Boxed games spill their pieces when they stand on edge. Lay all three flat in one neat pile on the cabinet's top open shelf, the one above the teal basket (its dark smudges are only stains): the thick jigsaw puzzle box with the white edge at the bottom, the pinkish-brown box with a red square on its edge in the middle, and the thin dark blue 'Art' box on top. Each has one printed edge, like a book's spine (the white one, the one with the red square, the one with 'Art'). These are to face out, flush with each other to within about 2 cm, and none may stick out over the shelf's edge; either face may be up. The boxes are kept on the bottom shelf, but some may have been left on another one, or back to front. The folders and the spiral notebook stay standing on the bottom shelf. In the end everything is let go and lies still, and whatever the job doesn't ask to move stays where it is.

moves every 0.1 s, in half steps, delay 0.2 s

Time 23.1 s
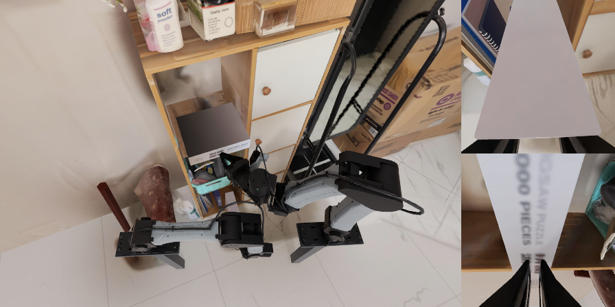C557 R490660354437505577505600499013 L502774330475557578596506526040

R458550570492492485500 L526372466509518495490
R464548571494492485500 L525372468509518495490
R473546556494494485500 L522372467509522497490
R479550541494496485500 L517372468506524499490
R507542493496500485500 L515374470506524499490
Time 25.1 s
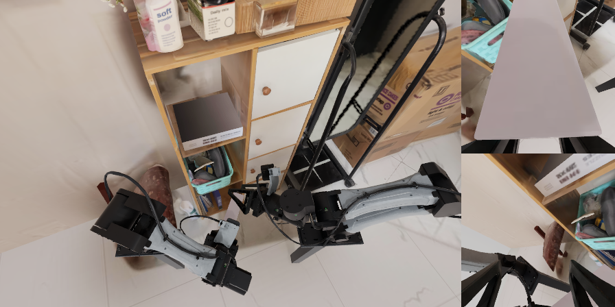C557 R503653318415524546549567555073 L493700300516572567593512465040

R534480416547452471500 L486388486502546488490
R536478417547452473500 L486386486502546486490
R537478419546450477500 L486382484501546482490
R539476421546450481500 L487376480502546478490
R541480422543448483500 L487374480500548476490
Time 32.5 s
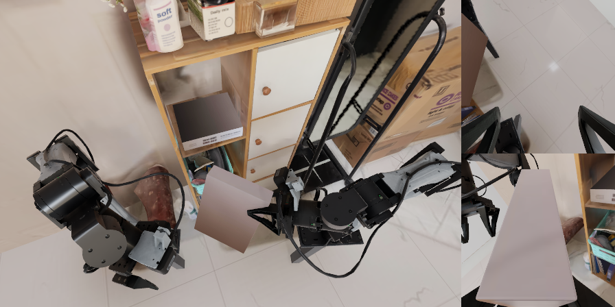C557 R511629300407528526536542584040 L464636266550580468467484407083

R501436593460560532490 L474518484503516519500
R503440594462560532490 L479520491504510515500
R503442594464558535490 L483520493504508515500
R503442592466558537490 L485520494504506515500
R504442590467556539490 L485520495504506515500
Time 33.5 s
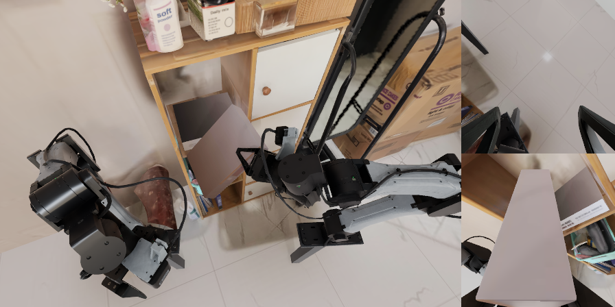C557 R507620331434528569561574528040 L461636262542583464458482411083

R512462516497510516490 L486520496504504515500
R512462516500510514490 L486520496504504513500
R512462514500510514490 L486520496504504513500
R512462514500510514490 L486520498504504513500
R512462514500510514490 L486520498504504513500
R510462514500510514490 L486520496504504513500
R512462514500510514490 L486520496504504513500
R512462514500510514490 L486520496504504513500
R512462514500510514490 L485520495504504515500
R512462514500510514490 L485520495504504515500
R512462514500510514490 L488516496502504511500
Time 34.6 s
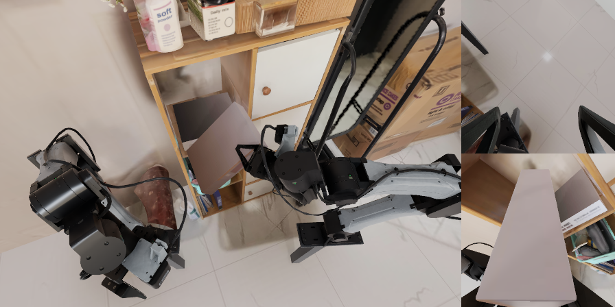C557 R507620332435528571560576524040 L461636262542583464458483411083

R510466514500508512490 L490516496502502511500
R507478509501506508490 L490514498502502511500
R503488505 L490514498502502511500
R502492502 L490514498503502509500
R500492500 L490514498503502509500
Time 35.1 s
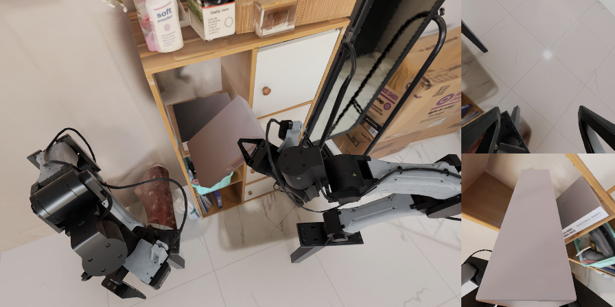C557 R508616334437525573558579522040 L461636262540584464458483411083

R500492500 L490514498503502509500
R500492500 L490514498501502508500
R500494500 L490514498501502508500
R500494500 L492514499503502509500
R500494500 L492514499503502509500
R500494500 L492514499503502509500
R500494500 L492514499503502509500
R480518513500490498490 L492514499503502509500
R458540524499480494490 L492514499503502509500
R453554539500478490490 L492514499503502509500
R449572540499478484490 L496512499501500506500
R451580539490478496490 L496510499
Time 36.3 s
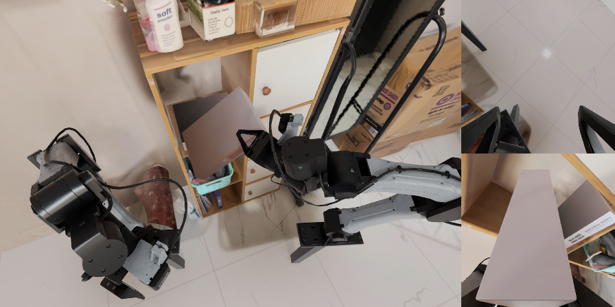C557 R506613339436521574551583521040 L460637262539585464457482411083

R457578538481480515490 L498508500
R466588533475482526490 L498508502
R469598527473482532490 L498508502
R472606524470482534490 L498508502
R474608524470480536490 L498508502
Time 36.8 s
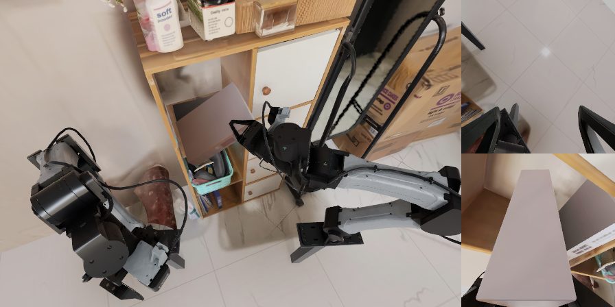C557 R502621352433515572539590518040 L460637262538585464457481412083

R476608524470482536490 L498508502
R478606525470482536490 L498508502
R480606523471482532490 L500508502
R482604523473482528490 L500508502
R482600513480484513490 L498508502
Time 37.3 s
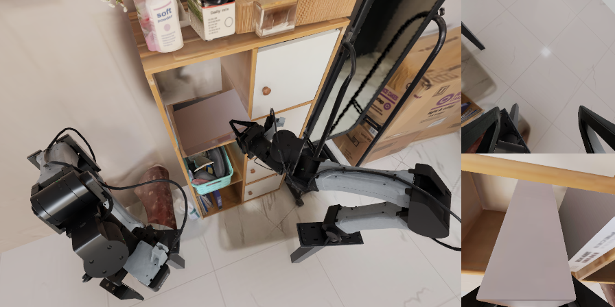C557 R500634363430502571509599507040 L460637262538585464457481412083

R483598507484484501490 L498508502
R486608498484484487490 L498508502
R492618497485486479490 L500508502
R496592487487486482536 L500508502
R497588483487488482536 L498508502
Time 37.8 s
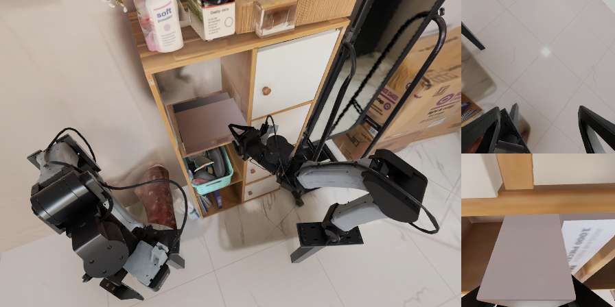C557 R498647370430500571498600499040 L460637262538585464457481412083

R499586480485488481530 L498508502
R499586480487488480500 L498508502
R499586480487488478500 L500508502
R499586480487488478500 L500508502
R499586480487488478500 L498508502
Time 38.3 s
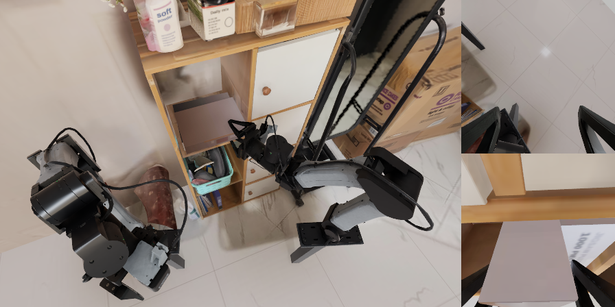C557 R497648371429499571497600498075 L460637262538585464457481412083

R518582454489494478500 L498508502
R537580431490500476500 L498508502
R538578415492504474493 L500508502
R526568415498506475493 L500508502
R486574437500508474477 L498508502
R457578453501510472480 L498508502
R441584462501508470475 L498508502
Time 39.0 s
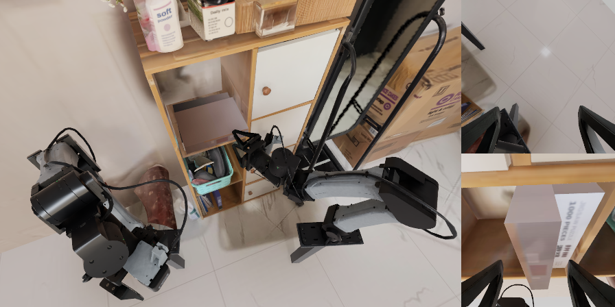C557 R500647360432499573497600498064 L460637261538585464457481412083

R437572465502504472484 L500508502
R447564487502494476492 L500508502
R457562505500486476500 L498508502
R461560528498484477500 L498508502
R461558542498482477500 L500508502
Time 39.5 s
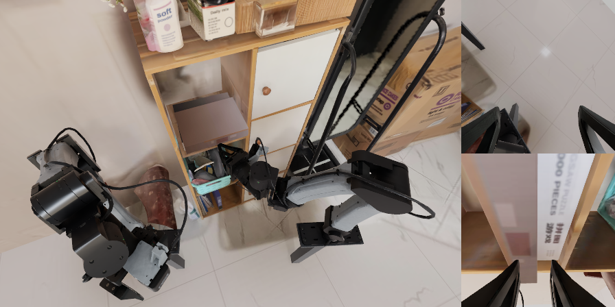C557 R489652355436501577501600499034 L460637261538585464457481412083

R461564552496484477500 L500508502
R465568555496486477500 L498508502
R473570540496488477500 L498508502
R480572523494488475500 L500508502
R512564474496494477500 L500508502
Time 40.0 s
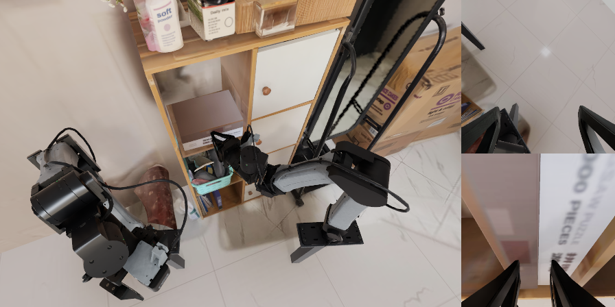C557 R483652368435501576501600499034 L460637261538585464457481412083

R543558434498502477500 L500508502
R549586421506504461500 L498508502
R537604423513502443500 L498508502
R523656445517502422505 L498508502
R515694456517502409505 L500508502
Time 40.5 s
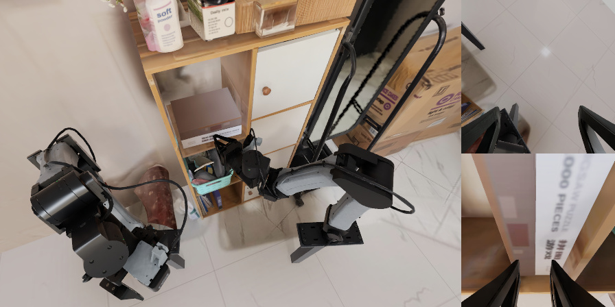C557 R486653363438502578504600501034 L460637261538585464457481412083

R512728461516498403506 L500508502
R514736462514496403500 L500508502
R519726460511492409505 L500508502
R519718460510490412500 L498508502
R520708463511488417505 L498508502
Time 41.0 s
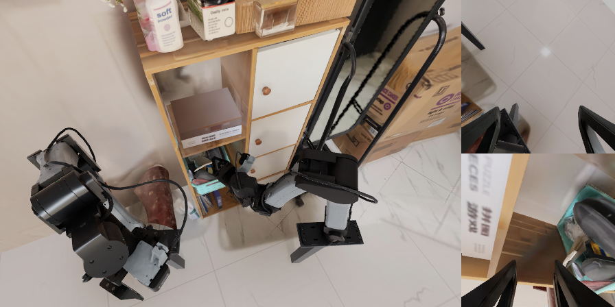C557 R485685357446520582548587510042 L460637261538585464457481412083

R520704463511486419500 L498508502
R526706464511484419500 L500508502
R532704465511482421500 L500508502
R537704470510480423500 L500508502
R539702472510478423500 L498508502
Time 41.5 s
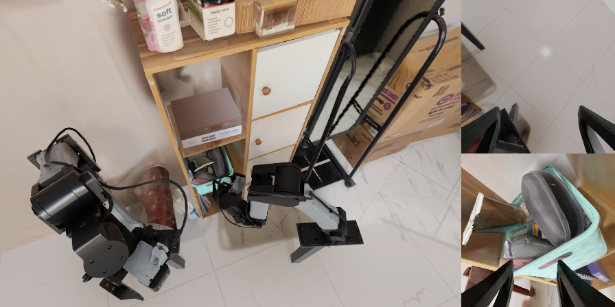C557 R484717354454533583575564516047 L460637261538585464457481412083

R540702476510478425500 L498508502
R542698478510478427500 L498508502
R546698481507476428500 L500508502
R549700484506474428500 L500508502
R551702488505472430500 L500508502
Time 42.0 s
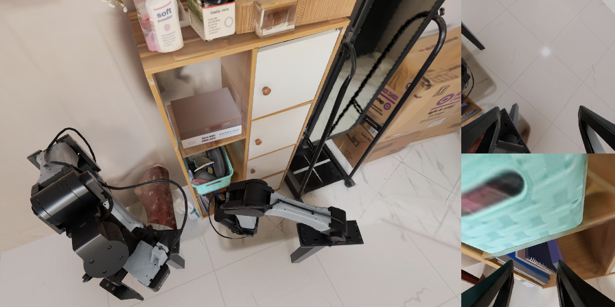C557 R484751354461540583590534526047 L460637261538585464457481412083

R551702488503470432500 L500508502
R554688490502474439500 L500508502
R558672493500480449500 L498508502
R558624489496484459500 L498508502
R557584483494486465500 L498508502
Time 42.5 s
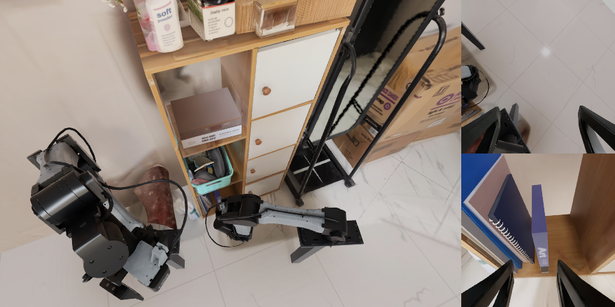C557 R483783355464544582593508536047 L460637261538585464457481412083

R552556482493488470500 L500508502
R550550480492488474500 L500508502
R554552478490490474500 L500508502
R556554479490490474500 L498508502
R556552479490490474500 L498508502
